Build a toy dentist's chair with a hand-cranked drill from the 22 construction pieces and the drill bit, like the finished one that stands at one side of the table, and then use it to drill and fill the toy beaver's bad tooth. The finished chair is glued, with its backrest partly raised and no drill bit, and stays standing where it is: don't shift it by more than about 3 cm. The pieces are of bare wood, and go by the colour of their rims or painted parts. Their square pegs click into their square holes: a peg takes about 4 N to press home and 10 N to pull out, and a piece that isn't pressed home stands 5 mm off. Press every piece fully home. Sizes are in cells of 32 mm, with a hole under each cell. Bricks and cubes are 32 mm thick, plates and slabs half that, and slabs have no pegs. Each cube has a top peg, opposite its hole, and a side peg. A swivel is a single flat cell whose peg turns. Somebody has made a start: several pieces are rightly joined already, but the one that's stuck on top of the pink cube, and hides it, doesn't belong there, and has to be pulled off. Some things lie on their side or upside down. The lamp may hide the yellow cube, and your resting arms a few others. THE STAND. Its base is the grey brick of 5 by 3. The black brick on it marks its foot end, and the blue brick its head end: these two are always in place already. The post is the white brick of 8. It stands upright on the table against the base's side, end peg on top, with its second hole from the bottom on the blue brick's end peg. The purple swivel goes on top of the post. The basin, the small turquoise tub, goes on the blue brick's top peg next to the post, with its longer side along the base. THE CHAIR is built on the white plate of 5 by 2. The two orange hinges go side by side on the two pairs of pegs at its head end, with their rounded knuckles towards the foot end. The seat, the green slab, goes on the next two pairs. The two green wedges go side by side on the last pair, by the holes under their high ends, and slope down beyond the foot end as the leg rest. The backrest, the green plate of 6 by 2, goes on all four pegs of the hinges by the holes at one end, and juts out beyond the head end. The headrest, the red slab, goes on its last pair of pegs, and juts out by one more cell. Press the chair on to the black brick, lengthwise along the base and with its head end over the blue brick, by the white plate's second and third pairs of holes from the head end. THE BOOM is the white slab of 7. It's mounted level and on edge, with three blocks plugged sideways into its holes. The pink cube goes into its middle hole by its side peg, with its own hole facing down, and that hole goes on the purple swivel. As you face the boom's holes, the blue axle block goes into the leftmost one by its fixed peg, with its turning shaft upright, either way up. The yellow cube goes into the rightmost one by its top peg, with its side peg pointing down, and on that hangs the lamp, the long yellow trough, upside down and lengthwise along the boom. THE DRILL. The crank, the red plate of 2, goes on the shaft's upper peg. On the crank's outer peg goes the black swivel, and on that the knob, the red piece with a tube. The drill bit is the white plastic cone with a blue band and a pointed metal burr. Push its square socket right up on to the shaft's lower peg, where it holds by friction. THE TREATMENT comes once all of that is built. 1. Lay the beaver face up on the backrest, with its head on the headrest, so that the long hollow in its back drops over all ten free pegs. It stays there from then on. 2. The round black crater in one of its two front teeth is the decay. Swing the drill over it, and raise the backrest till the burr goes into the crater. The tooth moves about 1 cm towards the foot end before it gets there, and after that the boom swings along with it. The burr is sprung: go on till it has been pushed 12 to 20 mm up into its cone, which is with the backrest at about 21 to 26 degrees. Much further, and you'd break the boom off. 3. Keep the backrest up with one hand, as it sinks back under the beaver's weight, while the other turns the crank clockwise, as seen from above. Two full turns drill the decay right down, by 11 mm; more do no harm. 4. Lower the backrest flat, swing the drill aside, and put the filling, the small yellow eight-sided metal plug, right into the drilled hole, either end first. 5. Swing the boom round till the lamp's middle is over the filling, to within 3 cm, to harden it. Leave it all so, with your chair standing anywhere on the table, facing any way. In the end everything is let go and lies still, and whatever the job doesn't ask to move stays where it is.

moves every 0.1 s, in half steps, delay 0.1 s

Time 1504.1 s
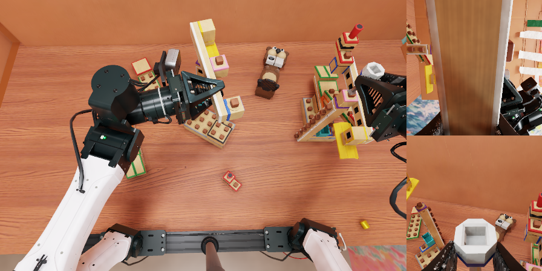C570 R567585308470534589595506530025 L510599312597500525500400500031

R503570519488518500490
R487572516494514499490
R488566510494512499490
R489568506494514499490
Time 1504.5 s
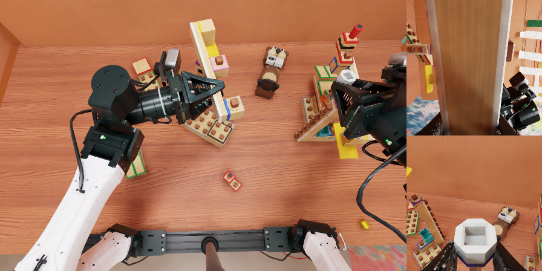C570 R563595311471537588596507528025 L510599312597500525500400500031

R482572507496514497490
R485566503494512499490
R487568502496514499490
R484570499500512498490
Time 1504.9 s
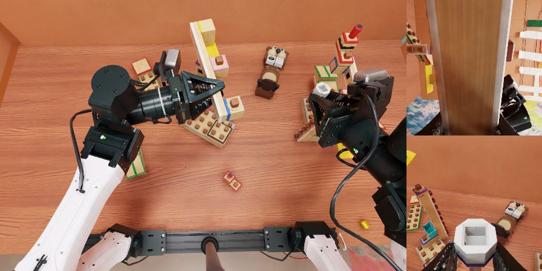C570 R556603310471536588595506529025 L510599312597500525500400500031

R488568498498512498490
R489570496500512498490
R485574495502512500490
R489568494498512500490
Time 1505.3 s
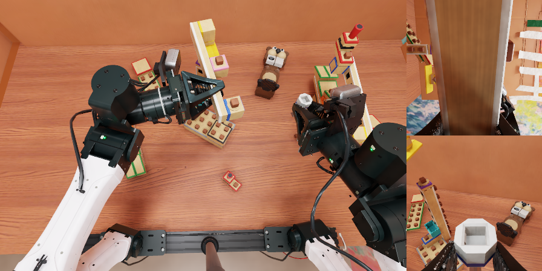C570 R550612308469533589595505531025 L510599312597500525500400500031

R489570492500514500490
R485570491504512501490
R493564493502512500490
R485552493500512500490
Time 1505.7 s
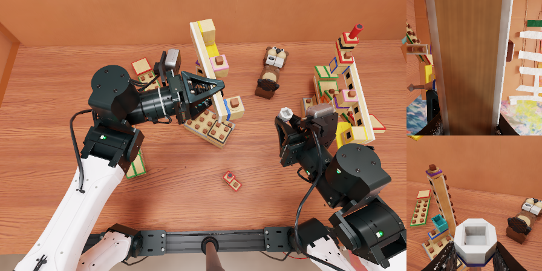C570 R544622306467531589594506533025 L510599312597500525500400500031

R471542493504510501490
R453524491504506499490
R450510495503508496490
R471502503503512496490
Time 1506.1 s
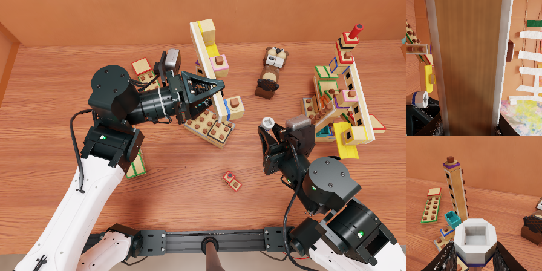C570 R534626303463528588593506537025 L510599312597500525500400500031

R469490502505512497490
R462470495508510500490
R468466496508510501490
R472472497508510500490
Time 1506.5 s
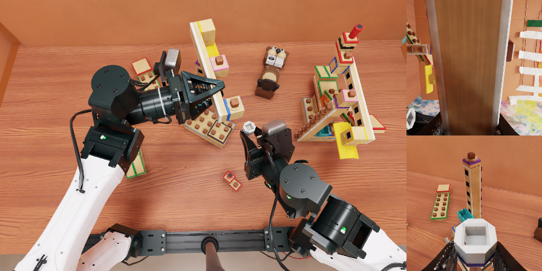C570 R525626301461530587591502540025 L510599312597500525500400500031

R477476494508510500490
R473478491508508500490
R490482500506510501490
R494478501506512503490
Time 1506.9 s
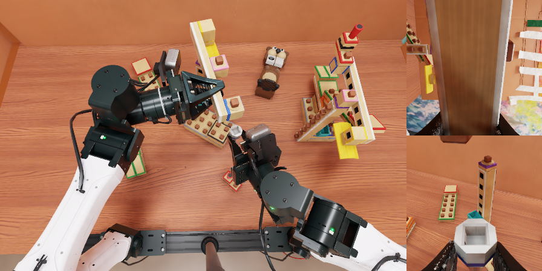C570 R518625298460529587591500542025 L510599312597500525500400500031

R494478499506510503490
R491476496506508503490
R496480499504508501490
R500472502504508503490
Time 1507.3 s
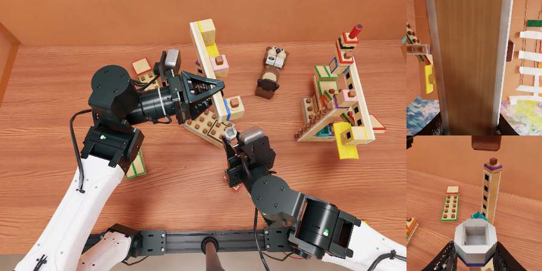C570 R515624297460529587591499542025 L510599312597500525500400500031

R504466503504508503490
R506466503504508503490
R507470505504510503490
R507482505504508503490
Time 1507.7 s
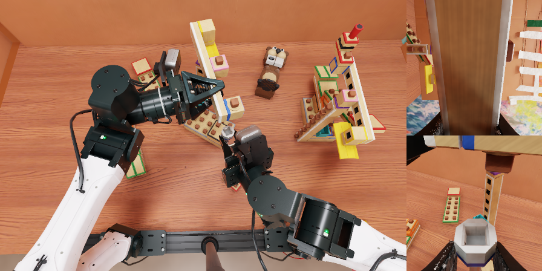C570 R514621296460529587591498542025 L510599312597500525500400500031

R509488506504508503490
R509490504504508503490
R509490506504508503490
R509490506504508503490
R509490506504508503490
R509490504504508503490
R509490504502508500490
R507490503502508502490
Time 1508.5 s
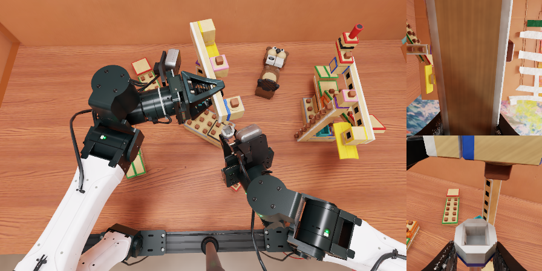C570 R514621297461528587591498541025 L510599312597500525500400500031

R507490505504506503490
R507488505504506503490
R507490505504506503490
R509490506502506500490
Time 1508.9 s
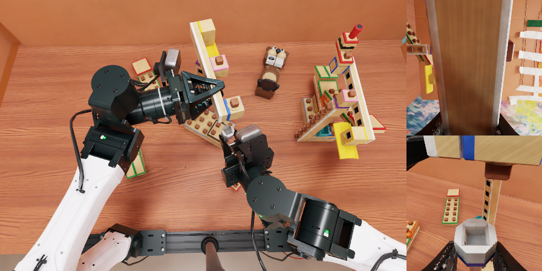C570 R513621296461528588591498541025 L510599312597500525500400500031

R509492506502506500490
R507490505504506501490
R507490505504506501490
R509490506504506501490
R509490506504506501490
R507490505504506501490
R507490505504506501490
R507490505504506501490
R509490506504506501490
R509490506504506501490
R507492503502506500490
R507492503502506500490
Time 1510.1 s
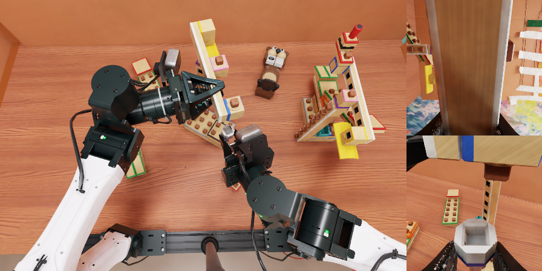C570 R514621297461528588591498541025 L510599312597500525500400500031

R509488506503506505490 L502496500500494502490
R509484504507506507490 L504494501502490502490
R509506506505508507490 L502484500507478503490
R511534504504508501490 L500472498514472503490
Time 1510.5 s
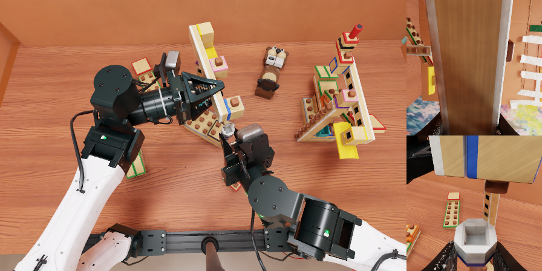C570 R513619297460525588591501541025 L510601313596502528501400503031

R512548502499506496490 L498472498514474503490
R518544501499510494490 L495486503512478502490
R526528501502512498490 L497502507507480503490
R532512502504516501490 L497510506506486503490
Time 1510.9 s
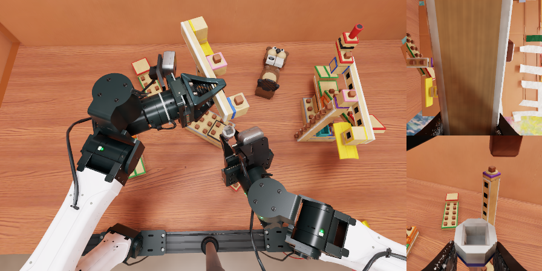C570 R514622297462524589592501539025 L510597313592501538502400498031

R535502500502516500490 L498516500504492503490
R530498502502516500490 L500520500
R524494500502512498490 L502516498
R518488501502510500490 L503510496
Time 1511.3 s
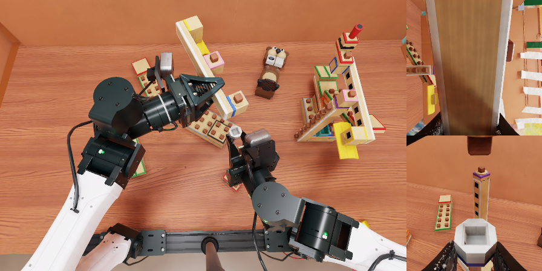C570 R518622297466523591594501534025 L509598314590501543503400497031

R516482501502508500490 L503510494
R514478501502508502490 L503508494
R510474500501506504490 L503510494
R510478500501506504490 L503508494
